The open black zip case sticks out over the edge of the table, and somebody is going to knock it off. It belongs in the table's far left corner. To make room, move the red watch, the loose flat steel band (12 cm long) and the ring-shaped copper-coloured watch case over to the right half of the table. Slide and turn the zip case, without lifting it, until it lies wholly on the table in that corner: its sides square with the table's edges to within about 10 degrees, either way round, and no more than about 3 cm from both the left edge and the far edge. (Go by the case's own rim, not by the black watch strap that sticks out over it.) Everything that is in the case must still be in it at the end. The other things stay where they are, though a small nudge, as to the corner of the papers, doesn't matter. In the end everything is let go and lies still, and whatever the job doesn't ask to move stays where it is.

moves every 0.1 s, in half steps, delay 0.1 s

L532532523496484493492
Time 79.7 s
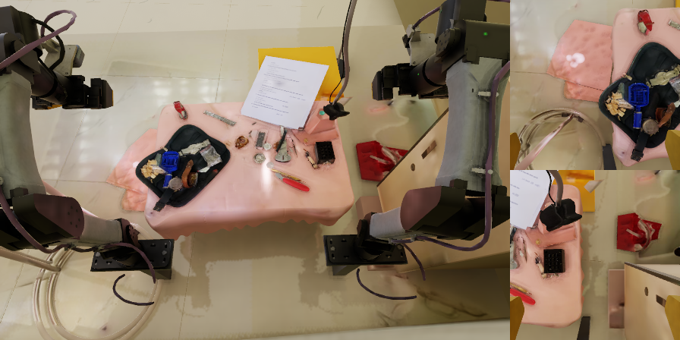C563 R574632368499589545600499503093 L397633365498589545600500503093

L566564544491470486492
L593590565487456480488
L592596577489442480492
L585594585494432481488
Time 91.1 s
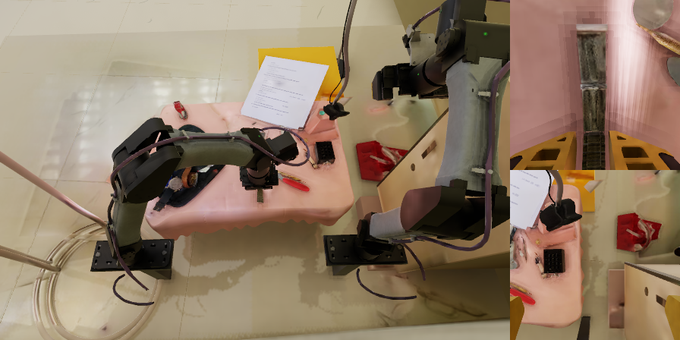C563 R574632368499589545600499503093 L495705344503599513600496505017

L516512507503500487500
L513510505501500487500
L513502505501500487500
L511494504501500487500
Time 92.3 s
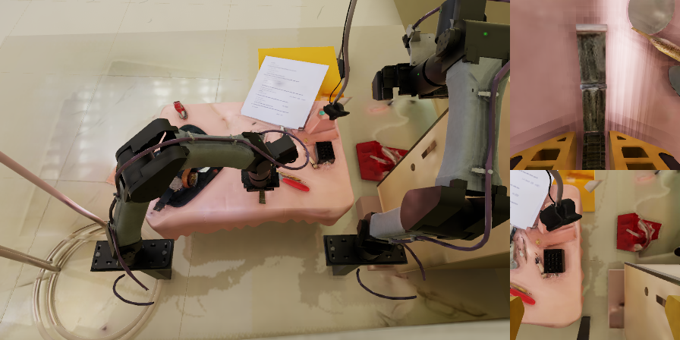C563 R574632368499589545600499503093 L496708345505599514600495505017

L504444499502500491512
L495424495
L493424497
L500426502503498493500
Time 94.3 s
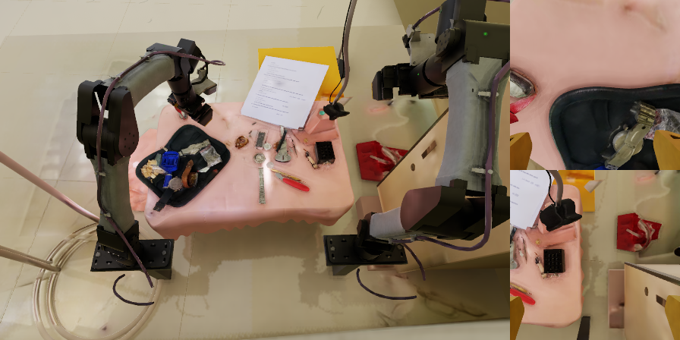C563 R574632368499589545600499503093 L443690400506599508577501436079

L423504567497554497500
L441518547495536497500
L475508514495522495500
L498492499496514493500
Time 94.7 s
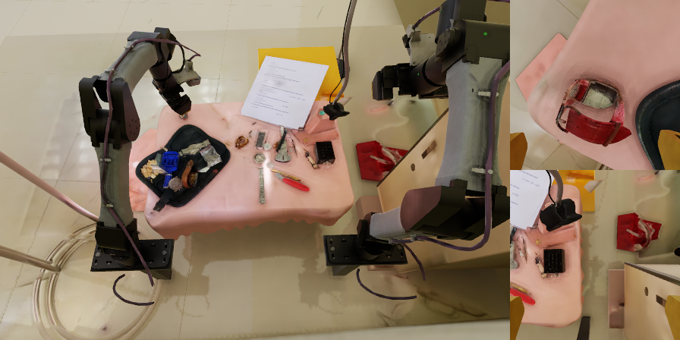C563 R574632368499589545600499503093 L428695414506600506561502421084

L511476493500510492500
L511470495502506491500
L512470497503502493500
L510470498503502493500
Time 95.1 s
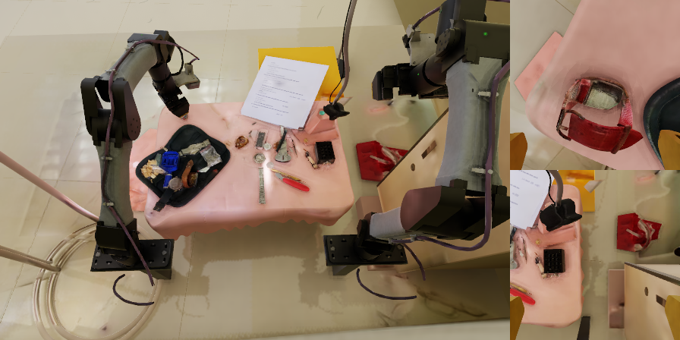C563 R574632368499589545600499503093 L427697414506600504557500418084

L508470498503500493500
L506472501503500495500
L504476501
L502480501
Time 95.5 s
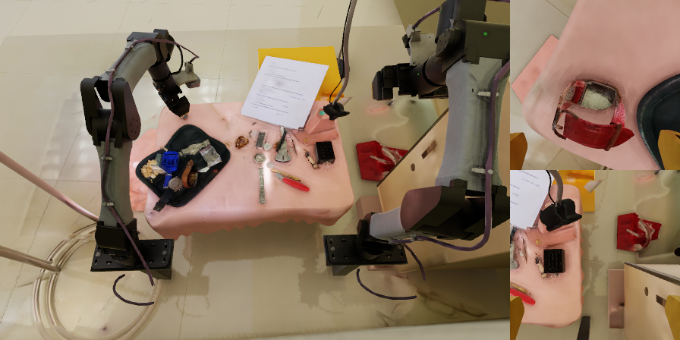C563 R574632368499589545600499503093 L428695413509600503557498418084

L500484502
L500486500
L499488502
L499488502
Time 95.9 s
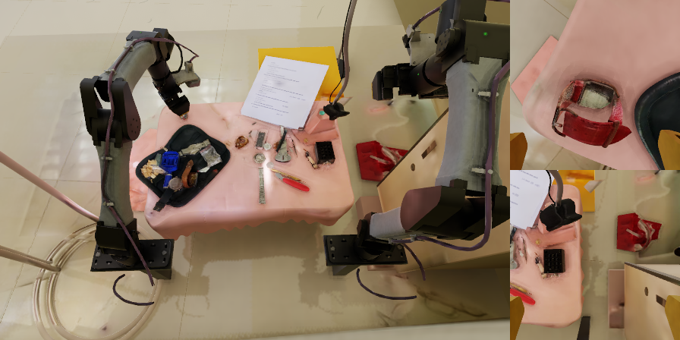C563 R574632368499589545600499503093 L428695413509600503557497418084

L500492502
hold
hold
hold
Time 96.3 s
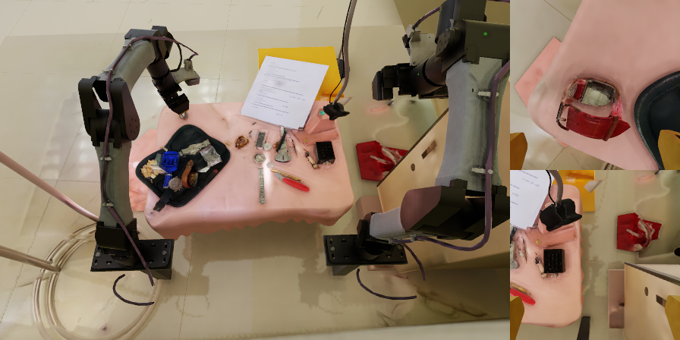C563 R574632368499589545600499503093 L428693414509599505557499418084

hold
L497508497500516500500
L498512492502532500500
L498530492502532500500
L503544493500528500500
L502542501502518500500
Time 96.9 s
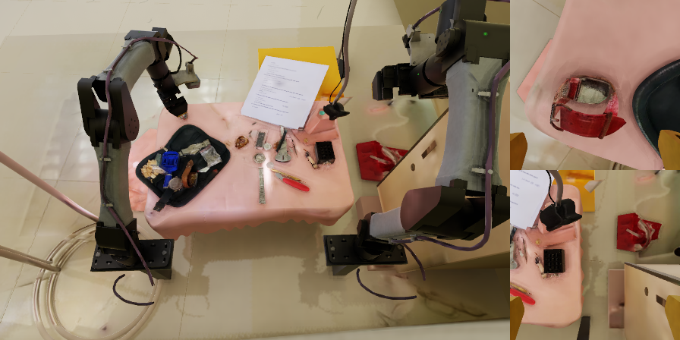C563 R574632368499589545600499503093 L428694412509600503548498412084

L504544507504512499500
L504548507501508498500
L503548505
L506546507
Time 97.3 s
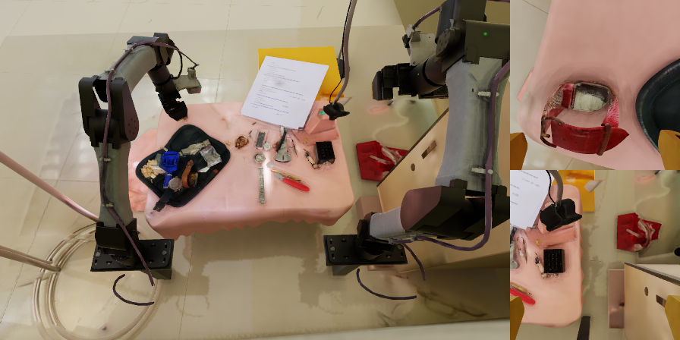C563 R574632368499589545600499503093 L428697412509599504544499410084

L505550505
L505550503
L504552501
L506558499
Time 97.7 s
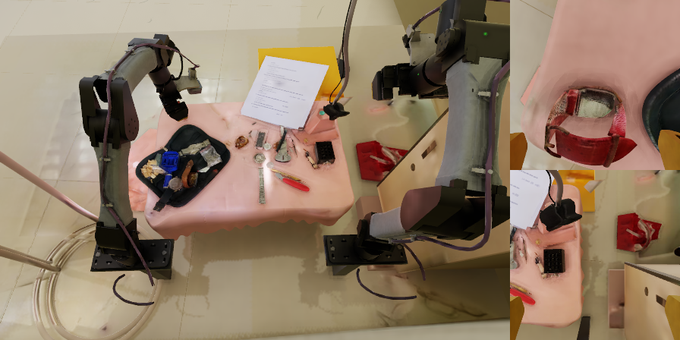C563 R574632368499589545600499503093 L429699413510599505544500410084

L505556497
L505550497
L505546497
L505546497
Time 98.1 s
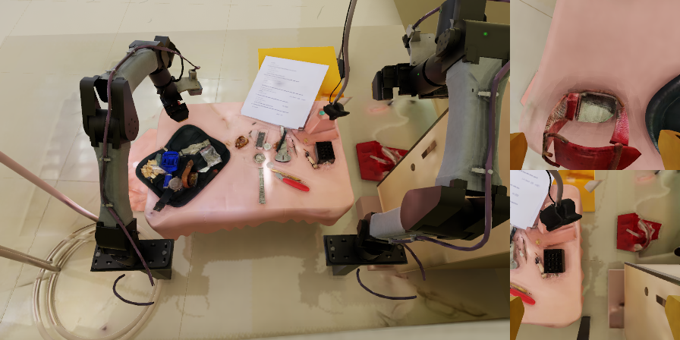C563 R574632368499589545600499503093 L429700413510599506544501410084

L505546495
L505542495494502499495
L503538495494502501495
L503528495496502501492
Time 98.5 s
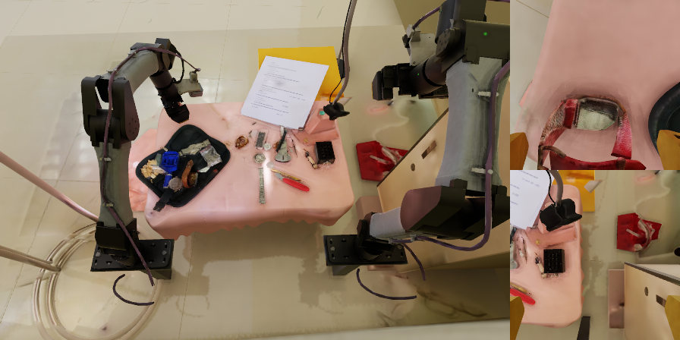C563 R574632368499589545600499503093 L429703413510599505543500410081

L501514496498502500492
L500502500500500500492
L499496502500500500492
L499496502500500500492
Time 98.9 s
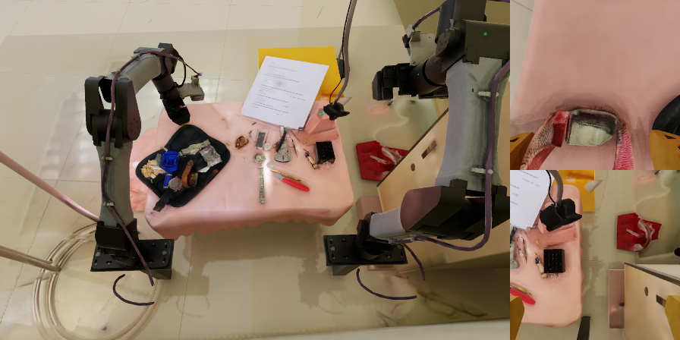C563 R574632368499589545600499503093 L429706413510599504542499409070

L500496500500500500492
L500496500500500500492
L498496500500498500492
L500496500500500500492
